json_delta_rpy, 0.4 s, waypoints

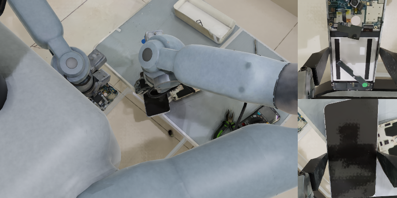R 308 -20 304, 10 14 -99, 77 -63 -1, 73. L 189 135 175, 7 -1 -100, 1 -100 1, 72. Camera 33 -239 1126, 28 24 -93, 66 -75 0

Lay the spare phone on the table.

{"right": {"position": {"x": 74.9, "y": 75.5, "z": 0.8}, "rotation": {"roll": -0.3, "pitch": -0.7, "yaw": -5.3}, "grip": 0.58}, "left": {"position": {"x": -6.0, "y": -80.0, "z": -64.8}, "grip": 0.57}}
